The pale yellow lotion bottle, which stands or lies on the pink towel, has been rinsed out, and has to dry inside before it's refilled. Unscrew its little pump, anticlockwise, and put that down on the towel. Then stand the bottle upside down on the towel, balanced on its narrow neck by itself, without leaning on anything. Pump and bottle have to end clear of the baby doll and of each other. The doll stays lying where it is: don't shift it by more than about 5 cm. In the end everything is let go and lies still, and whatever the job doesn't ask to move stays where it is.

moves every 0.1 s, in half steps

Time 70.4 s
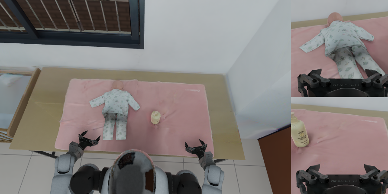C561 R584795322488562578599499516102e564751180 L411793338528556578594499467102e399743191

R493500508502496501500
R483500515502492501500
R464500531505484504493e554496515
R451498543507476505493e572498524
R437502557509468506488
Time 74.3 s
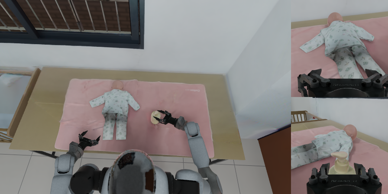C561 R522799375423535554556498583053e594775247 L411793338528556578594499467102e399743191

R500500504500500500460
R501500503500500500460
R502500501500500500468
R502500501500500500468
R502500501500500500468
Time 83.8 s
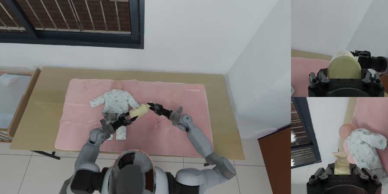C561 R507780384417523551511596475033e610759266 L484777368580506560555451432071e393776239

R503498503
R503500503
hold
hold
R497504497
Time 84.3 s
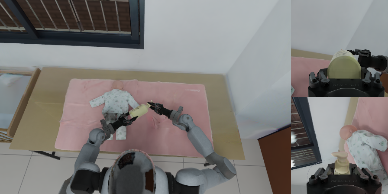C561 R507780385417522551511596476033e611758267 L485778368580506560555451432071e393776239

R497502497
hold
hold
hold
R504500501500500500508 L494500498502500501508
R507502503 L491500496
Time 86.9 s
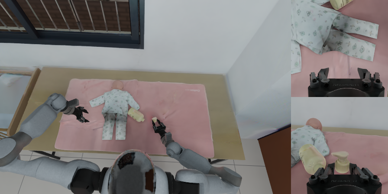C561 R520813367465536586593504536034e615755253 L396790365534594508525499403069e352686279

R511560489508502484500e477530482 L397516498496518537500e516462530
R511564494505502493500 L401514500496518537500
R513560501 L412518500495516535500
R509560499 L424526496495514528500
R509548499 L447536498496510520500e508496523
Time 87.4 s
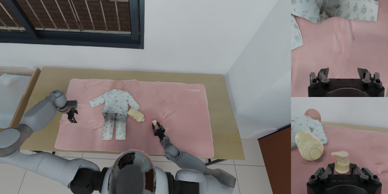C561 R521825366467535588593498536034e611760251 L375795364507600502510501401069e356678286

R507540498 L464542499499506513500
R507528498 L483542500500502506500
R505520498 L494538500
R507514498 L497530501
R506510500 L497522503
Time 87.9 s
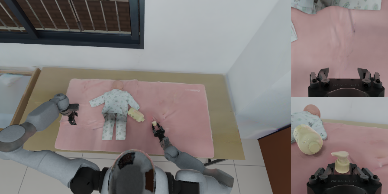C561 R521830366467535588593498536034e609762251 L372805364503600501508501400069e357680290

R504508500501502498530 L497516503
R504506500501502498530e495506491 L499512504
R505506498499502497522 L499506504
R509504499500500500506 L497504503
R506500500 L497502503
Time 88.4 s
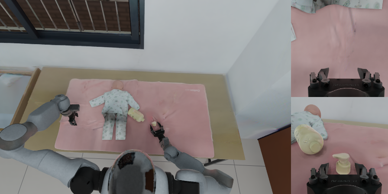C561 R520830366467535588593498536062e608763251 L371807364503600501508501400069e357680291

R508506501
R506504500
hold
hold
hold
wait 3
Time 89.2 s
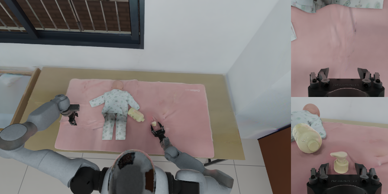C561 R522831366467535588593498535062e609762250 L371807364503600501509501400069e357680292

R500492494 L510498502501502498514
R503486488 L520498504501506498500
R507470477 L546494509500510496500
R511458468 L564492512498514493495
R514440460 L588488517500520489500
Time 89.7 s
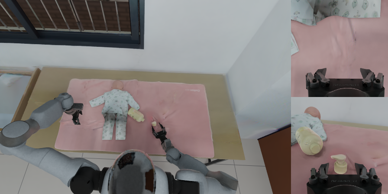C561 R524824361467535588593498536062e613757247 L381805367506600501501501400079e360678295

R512428458 L600488518501522487500
R512416458 L610486520499524487507
R511410457e535440466 L612486521498526488509
R507428466e524454473 L612486522500526489512
R503450475 L612486521499524487508e530500544
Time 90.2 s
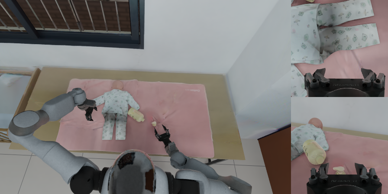C561 R527807352467535588593498536062e621745241 L409802373517598498479502402086e368675307

R501478487 L611486518499524487510e532504545
R500492496 L610486522499524487507
L610488522501524487509
L607492523500522489506
L608500521500520489506
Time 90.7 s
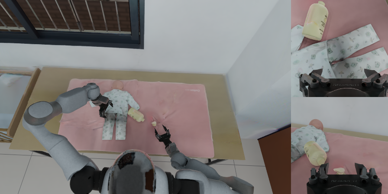C561 R527805351467535588593498536062e622743241 L438799378527596493459505409098e379676320

L608504521500520489500
L607512518499520491500
L606516520499518491500
L604518520499516491500e556534548
L600520520499516491500e556538544
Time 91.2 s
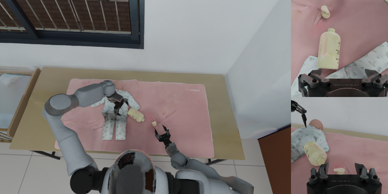C561 R527805351467535588593498536062e622743241 L466802382534593487445508417100e393681332

L587518515501514492500
L571514515500510494500
L545508511500506496500
L529504507
L509502504
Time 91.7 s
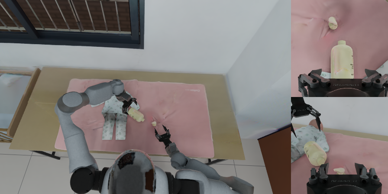C561 R527805351467535588593498536062e622743241 L480805385537592485440511421100e403686338

L504500500
hold
hold
L505518498
L511538494502500501500
L519558490501500503500
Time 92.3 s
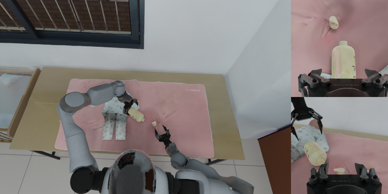C561 R527805351467535588593498536062e622743241 L482810384537592486440511421100e405688339

L518560488500500504500
L516552491
L510542495502498501500
L510534497
L507530494501500503500
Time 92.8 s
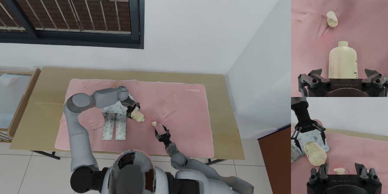C561 R527805351467535588593498536062e622743241 L486821382536592486441511420100e409694342

L506524496
L504518500
L502516501
L502510501
L501510498e514494503
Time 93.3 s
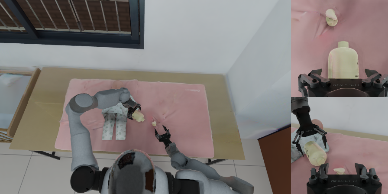C561 R527805351467535588593498536062e622743241 L487825381535593486441511420100e411696343

L500512500e516492504
L502510501
L503508503
L502506501502500501460
L501504498500500500460
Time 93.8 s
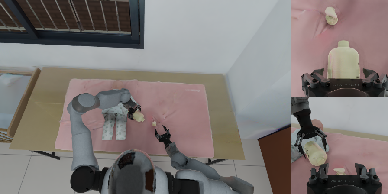C561 R527805351467535588593498536062e622743241 L487827382535593487441511420082e414696343

L501500498500500500460
L500500500500500500460
L500500500500500500460
L500500500500500500460
L500500500500500500460
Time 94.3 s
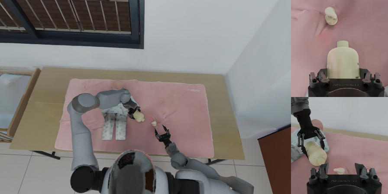C561 R527805351467535588593498536062e622743241 L487827381535593487441511420071e413695343

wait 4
L500482500
L500464500
L501424503
L504396506
L508408507
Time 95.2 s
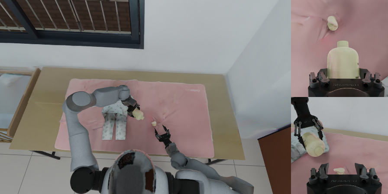C561 R527805351467535588593498536062e622743241 L487813381534593487441510420071e411688341

L507434503
L503470499
L504484501
L503492503
L503492503
L502492505
L502492505
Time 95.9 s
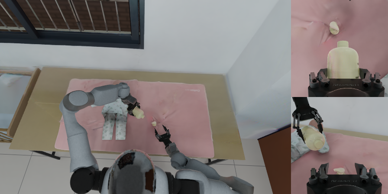C561 R527805351467535588593498536062e622743241 L487808381534593487441510420071e409684340

L503494503
L504496501
L502498501
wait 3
L491494501
L482488502502502501490
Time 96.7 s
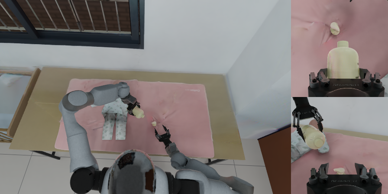C561 R527805351467535588593498536062e622743241 L487806382535593487441511420071e408682339

L464472505506504502490
L449462504507504503490
L429446504509504506490
L418438502510506506490
L411434503513508505490
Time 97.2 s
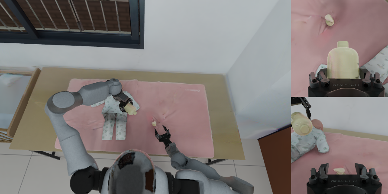C561 R527805351467535588593498536062e622743241 L470793384531595494437516424071e396673331

L409436503513508505490
L403450501516510508490
L400460503520512510490
L396478502526514510490e422494431
L393488503530516512490e418508425
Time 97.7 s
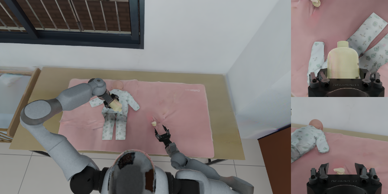C561 R527805351467535588593498536062e622743241 L443782386522597510428524435071e378667314

L393498499530518512490
L394500501532520512490
L392502501532518512490
L395504499532518512490
L398506503533520513490
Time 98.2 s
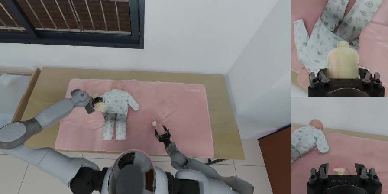C561 R527805351467535588593498536062e622743241 L414782389514592536415529457071e359680290

L400508503533520513490
L409518503535520514490
L414526505538520513490
L428538502539522511490
L424538509544522513490
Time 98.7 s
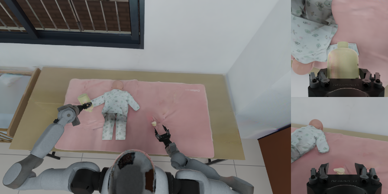C561 R527805351467535588593498536062e622743241 L391787391512577563405527486071e351725257

L414542505545522518490e524548391
L411556497544522519490e512502415
L414560494540522518490
L416558499538522517490
L421560499535518516490
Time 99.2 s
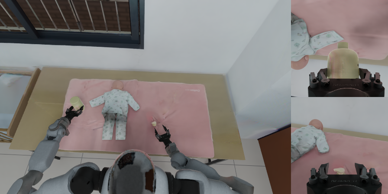C561 R527805351467535588593498536062e622743241 L372798392518548586402511515071e355733241

L428564497529514514490
L446560500522510511490
L459558501516508508490
L478550500507504505490
L487544499
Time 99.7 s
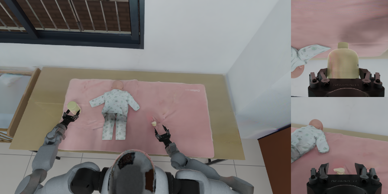C561 R527805351467535588593498536062e622743241 L362813392522537590403501523071e358741244

L499528502
L502520501
L503514499
L504510500
L504506501
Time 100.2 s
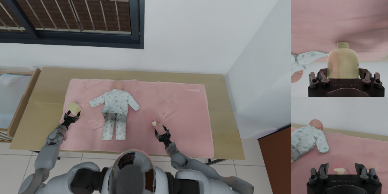C561 R527805351467535588593498536062e622743241 L361817392521537590403501523071e360745246

L504502501
hold
L504498500
L504498500
L504498500
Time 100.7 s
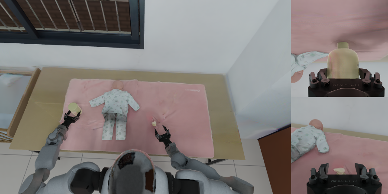C561 R527805351467535588593498536062e622743241 L361818392522537590403501523071e360745246

hold
hold
hold
hold
L500500500502500501532
L500500500502500501532
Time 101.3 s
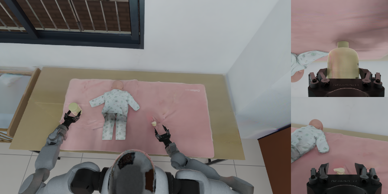C561 R527805351467535588593498536062e622743241 L362817393522536591403501523082e360745246

L498502499500500500528
L499508497498500499511
L499506497
L499504497
L501504498
hold
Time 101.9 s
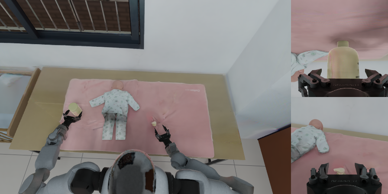C561 R527805351467535588593498536062e622743241 L362817393522536591403501523101e360745246

L497500490
L494494483
L492488465
L491480451
L490474442
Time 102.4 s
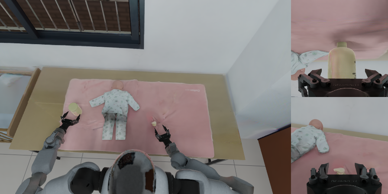C561 R527805351467535588593498536062e622743241 L359815384522536591403501523101e359740240

L490468442
L493452448
L494442450
L499448465e495454464
L501464477e497466475
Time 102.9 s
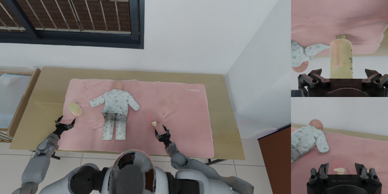C561 R527805351467535588593498536062e622743241 L357804372522536591403501523101e358729229

L504482491
L503492497
hold
hold
hold
